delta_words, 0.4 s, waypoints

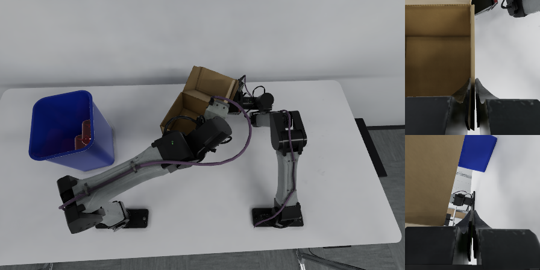R 95 744 450, -100 -4 -1, -4 96 29, 0. L 38 612 274, 31 63 71, 91 1 -41, 5. Camera 864, 2 91 41, 100 -2 0

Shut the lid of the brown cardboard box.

R right 0 tipaway 0 L left 1 down 74 near 5 tipright 1 close 5
